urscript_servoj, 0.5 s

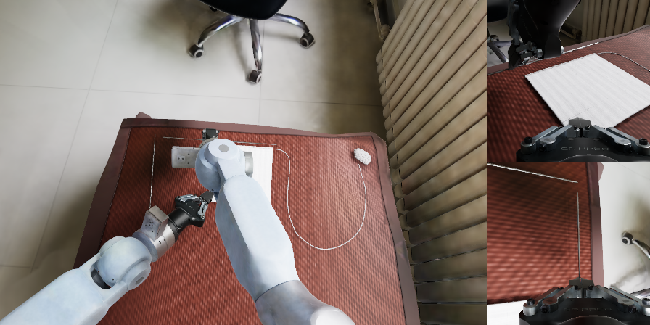R joints -3 82 -33 37 -20 -15 -32, 768 -32 35, 59 24 -78, 80 -2 60, 2. L joints 31 -76 24 -66 -34 16 -6, 631 -67 10, 71 -48 -51, -56 -83 0, 0. Camera 365 -164 801, 41 3 -91, 7 -100 0
servoj([-0.0517, 1.4396, -0.5826, 0.6485, -0.3480, -0.2542, -0.5553]) # right
rq_move(250) # right
servoj([0.5369, -1.3208, 0.4162, -1.1542, -0.6010, 0.2732, -0.0974]) # left
rq_move(255) # left

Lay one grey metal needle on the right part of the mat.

servoj([-0.0464, 1.3472, -0.5749, 0.7803, -0.3453, -0.2868, -0.6018]) # right
rq_move(255) # right
